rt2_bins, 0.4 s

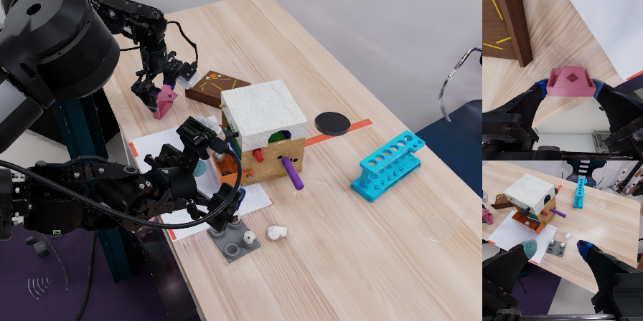R 160 -198 217, 75 33 -58, 41 -91 0, 69. L 191 243 31, 1 0 -100, -74 -67 -1, 66. Camera -18 -644 771, 29 62 -73, 91 -43 0

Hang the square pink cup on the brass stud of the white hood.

0 129 134 129 115 104 169 79 127 101 162 117 126 105 187
